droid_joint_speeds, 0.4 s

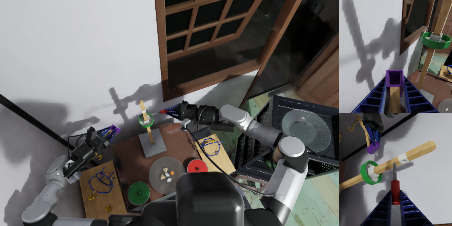R joints -87 -59 80 -89 1 -23 -65, 497 68 488, 21 95 -23, 51 9 86, 16. L joints -12 89 -37 -87 25 -39 39, 470 350 373, 77 -60 -21, -61 -79 3, 29. Camera 48 59 1342, 46 -1 -89, -4 -100 -1

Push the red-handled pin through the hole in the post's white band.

[-0.08, 0.13, 0.02, 0.34, 0.02, -0.27, 0.03, 1.00, 0.00, 0.00, 0.00, 0.00, 0.00, 0.00, 0.00, 1.00]
